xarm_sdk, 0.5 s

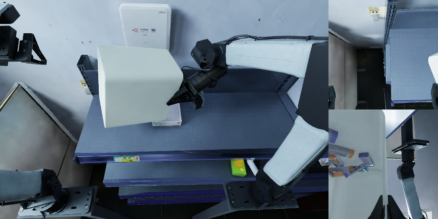R 255 -35 165, -29 81 -51, -94 -33 -1, 4. L 277 352 311, 48 -2 -88, -1 -100 2, 98. Camera -83 2 564, 61 -3 -79, -3 -100 1
right.set_servo_cartesian([254.9, -35.0, 164.8, -179.4, 59.7, -69.9])
right.set_gripper_position(35)
left.set_servo_cartesian([277.2, 351.6, 311.4, 178.9, -28.7, 0.1])
left.set_gripper_position(850)

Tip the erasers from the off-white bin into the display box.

right.set_servo_cartesian([246.5, -43.6, 154.8, -174.9, 66.3, -65.9])
right.set_gripper_position(0)
left.set_servo_cartesian([277.3, 351.6, 311.6, 178.9, -28.7, 0.1])
